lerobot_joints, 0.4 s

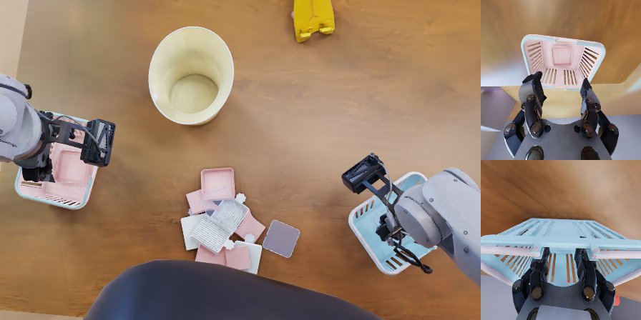R joints -10 -43 -21 -94 -18 3 59, 353 -230 30, -1 0 -100, 81 -59 0, 51. L joints -8 -10 34 -117 40 -33 -51, 272 365 128, 0 0 -100, -98 -18 0, 69. Camera 195 12 1055, 17 6 -98, 30 -95 0
{"right_j1.pos": -10.2, "right_j2.pos": -43.4, "right_j3.pos": -21.2, "right_j4.pos": -93.9, "right_j5.pos": -18.2, "right_j6.pos": 2.9, "right_j7.pos": 58.6, "right_grip.pos": 42, "left_j1.pos": -7.8, "left_j2.pos": -10.2, "left_j3.pos": 33.9, "left_j4.pos": -116.6, "left_j5.pos": 40.1, "left_j6.pos": -32.6, "left_j7.pos": -50.5, "left_grip.pos": 57}

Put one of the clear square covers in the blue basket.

{"right_j1.pos": -10.4, "right_j2.pos": -43.6, "right_j3.pos": -21.2, "right_j4.pos": -93.6, "right_j5.pos": -18.2, "right_j6.pos": 2.8, "right_j7.pos": 58.3, "right_grip.pos": 54, "left_j1.pos": -7.8, "left_j2.pos": -10.2, "left_j3.pos": 33.9, "left_j4.pos": -116.6, "left_j5.pos": 40.1, "left_j6.pos": -32.6, "left_j7.pos": -50.5, "left_grip.pos": 57}
